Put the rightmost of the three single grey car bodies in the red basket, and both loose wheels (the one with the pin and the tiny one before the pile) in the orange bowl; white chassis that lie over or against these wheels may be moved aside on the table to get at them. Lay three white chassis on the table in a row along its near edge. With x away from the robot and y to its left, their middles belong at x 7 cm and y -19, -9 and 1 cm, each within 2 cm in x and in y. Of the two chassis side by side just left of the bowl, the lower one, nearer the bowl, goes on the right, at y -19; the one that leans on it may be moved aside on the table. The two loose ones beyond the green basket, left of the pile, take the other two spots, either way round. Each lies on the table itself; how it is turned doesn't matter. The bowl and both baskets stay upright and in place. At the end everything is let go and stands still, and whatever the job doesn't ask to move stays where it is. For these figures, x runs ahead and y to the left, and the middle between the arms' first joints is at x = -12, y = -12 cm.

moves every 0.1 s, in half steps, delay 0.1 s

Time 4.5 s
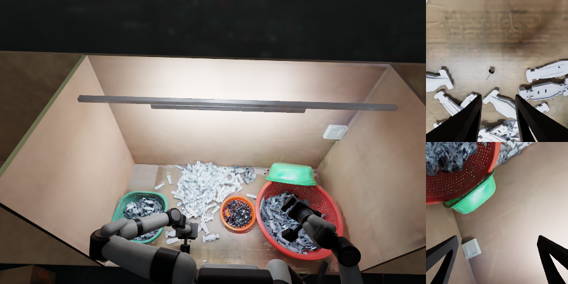C551 R585704345499565576415459533089e616729248 L477793337499600500400499508035e423686300

L507514496500538497493
L508514497500538497500
L507516496499524499500
L507518496499510499500
L507518493
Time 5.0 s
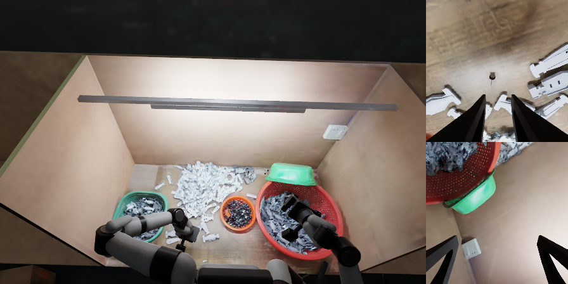C551 R585704345499565576415459533089e616729248 L477797336499600501405499532028e424688304

L506516494499504499500
L507512499
L506512500499502499500
L504512499499504499500
L504512499
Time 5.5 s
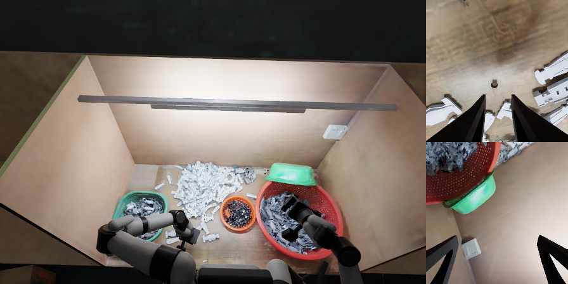C551 R585704345499565576415459533089e616729248 L477800336499600501406498535028e425690305

L506506497
L504504499
L504502501
L504502501
L506500500
L504500501
L504500501
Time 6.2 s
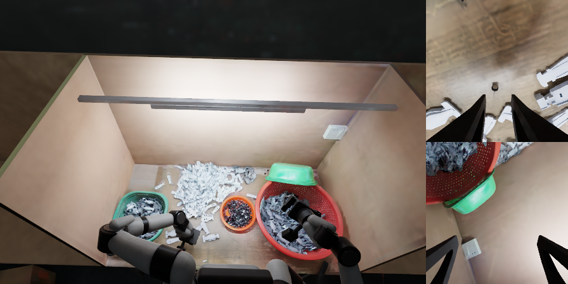C551 R585704345499565576415459533089e616729248 L478801335499600500407499535028e425691305

hold
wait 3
L503504500500500500495
L503508500500500500495
L503512500
L501508501
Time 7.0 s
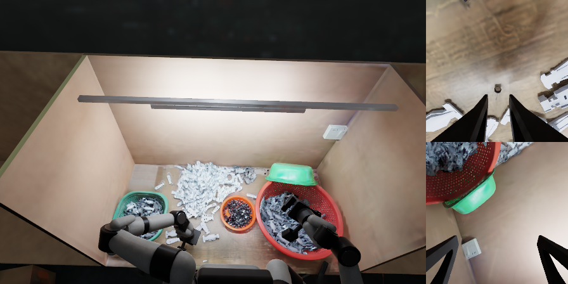C551 R585704345499565576415459533089e616729248 L478802335499600499407500536023e425692306

L501508504
L501510504
L501512504
L503508503
L500508503
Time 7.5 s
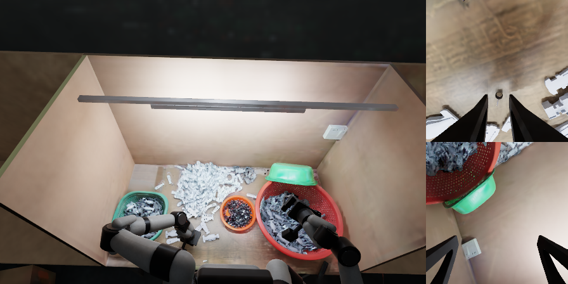C551 R585704345499565576415459533089e616729248 L479804335499600499407500536023e426693307

L500510503
L500510503
L501508501
L500506503
L499506504
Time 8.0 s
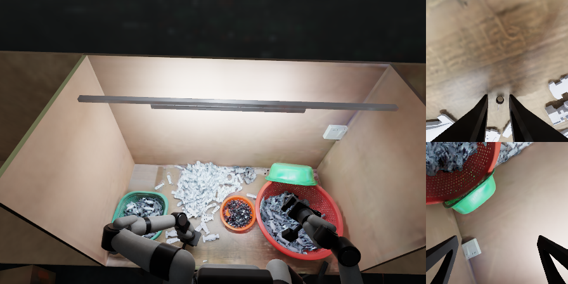C551 R585704345499565576415459533089e616729248 L479806335499600499407500536023e426695308

L501508504
L501508504
L500500500
hold
L500498503
L499496504
L497494503
L497494503
L499494501
L499496501
L497496503500500500477
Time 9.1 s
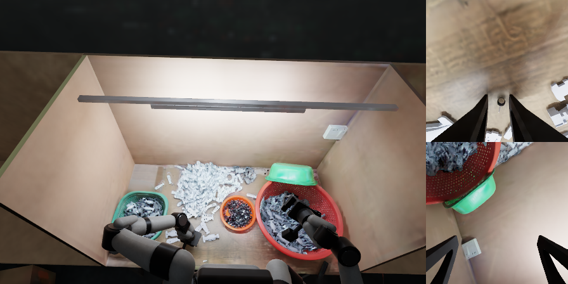C551 R585704345499565576415459533089e616729248 L479807334500600499407500536023e426695308

L497498503500500500477
L497496503501500501491
L497496503501500501494
L496498501500500500494
L499500499500500500494
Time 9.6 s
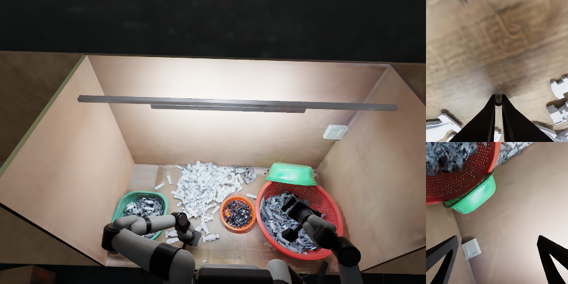C551 R585704345499565576415459533089e616729248 L479806335500600499407500536007e426694307

L499488501
L501476501
L506456506
L509446508
L504464507
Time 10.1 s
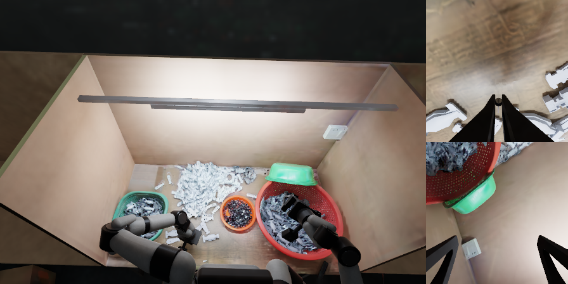C551 R585704345499565576415459533089e616729248 L480799335500600499407500536007e426691307

L499488507
L497500500
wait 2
L517500508499494501494
L534498519499488501494
L554498533501484499494
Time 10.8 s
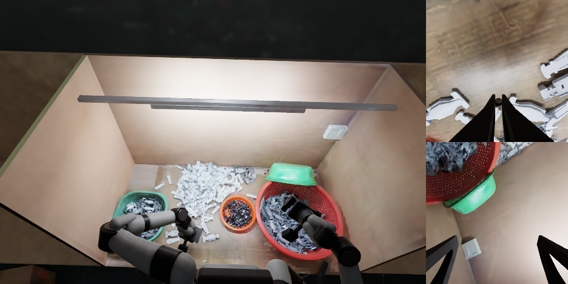C551 R585704345499565576415459533089e616729248 L482797337498600499405499532007e427690308

L563500536501482499494
L565502536500480497494
L568502536500480497494
L567502535500480500494
L568502533500482500494
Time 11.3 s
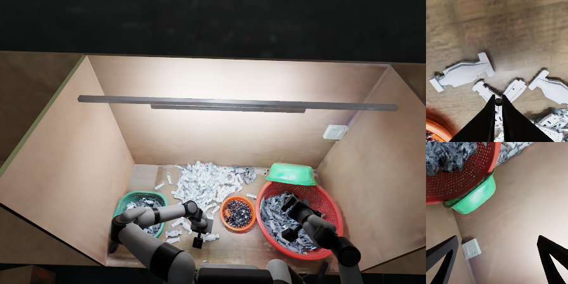C551 R585704345499565576415459533089e616729248 L497797347499600499401499514007e433696316

L570500535500482497494
L567500535500480497494
L567502535500480500494
L568502533500480500494
L571500533500480497494
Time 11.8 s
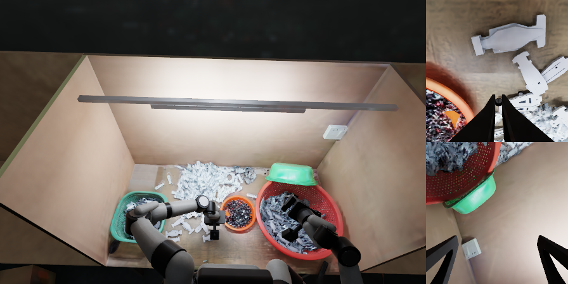C551 R585704345499565576415459533089e616729248 L512796357498600500400498497007e441702324

L570500532500480497494
L567502532499480499494
L567504529499482499494
L555512524499484499494
L545520517499486499494
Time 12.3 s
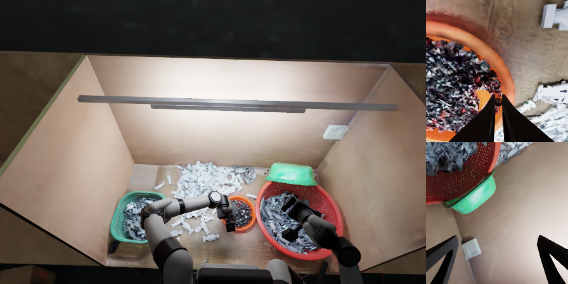C551 R585704345499565576415459533089e616729248 L526797366499600501402499480007e451709329

L531530508499492499494
L521532504
L511524503
L508514500
L508504500501500499514
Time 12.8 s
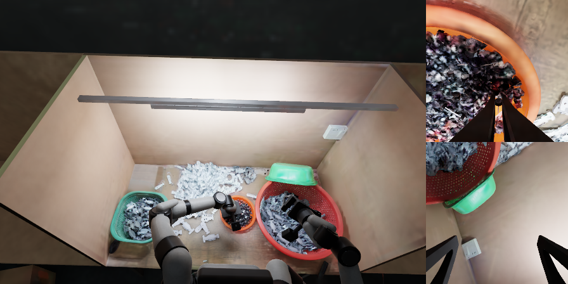C551 R585704345499565576415459533089e616729248 L529803367499600499403499476007e455714331

L508502500501500499514
L507502501501500499512
L507502501
L507502501
L506502500
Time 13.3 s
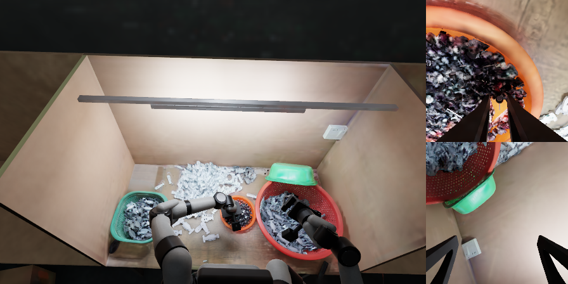C551 R585704345499565576415459533089e616729248 L530803367499600500403499476019e456714331

hold
L499490501
L499480501
L494464500
L490450502
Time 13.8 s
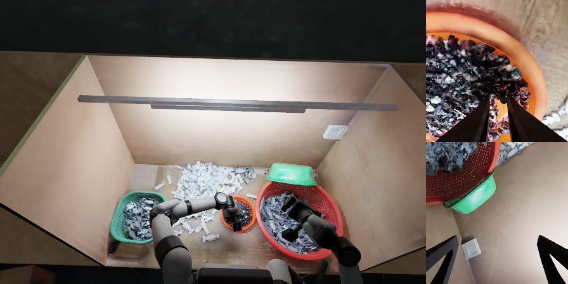C551 R585704345499565576415459533089e616729248 L532800366500600500403500477019e456714331

L486464509
L489486506
L492498500
L493498499
L494498497
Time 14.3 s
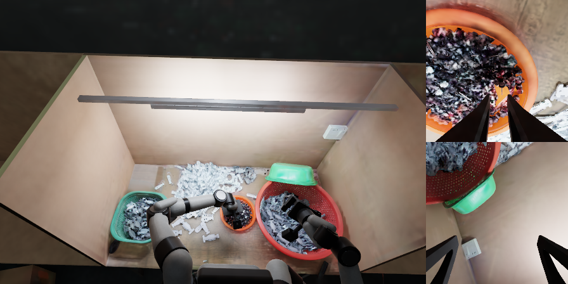C551 R585704345499565576415459533089e616729248 L531796367500600501403501477019e454711331

L494498497
L496500499
hold
hold
hold
L476498499500502500513
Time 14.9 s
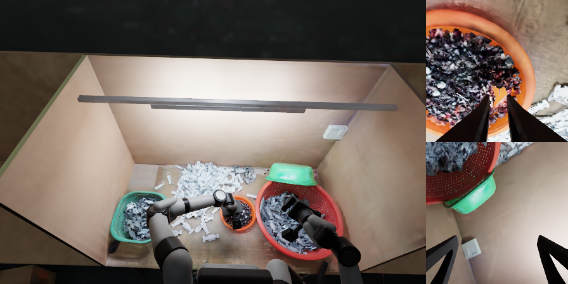C551 R585704345499565576415459533089e616729248 L530796367500600500403500476019e452710330

L455498498500504500513
L435500498500504500522
L433502494500506500516
L432502492500508500523
L432500495501506499517
